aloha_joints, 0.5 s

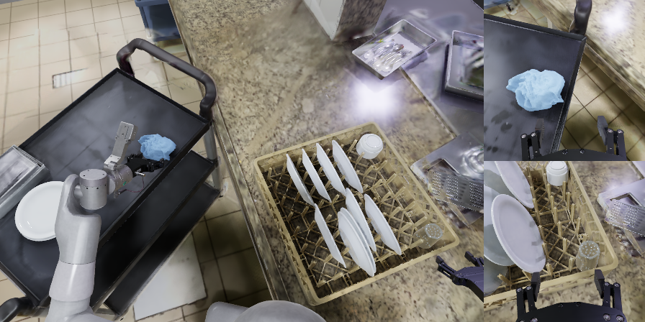R joints -26 42 59 -119 17 58 66, 364 -441 230, 77 27 -58, 35 -94 3, 71. L joints -9 55 -15 -101 -51 67 -12, 502 447 190, 75 -10 -66, -9 -99 5, 71. Camera 92 61 1041, 48 10 -87, 21 -98 0
[-0.155, 0.953, -0.254, -1.755, -0.892, 1.177, -0.204, 1.00, -0.452, 0.738, 1.021, -2.072, 0.289, 1.005, 1.160, 1.00]

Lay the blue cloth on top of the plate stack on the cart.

[-0.415, 0.932, 0.025, -1.627, -1.380, 1.191, 0.504, 1.00, -0.452, 0.738, 1.021, -2.072, 0.289, 1.005, 1.160, 1.00]
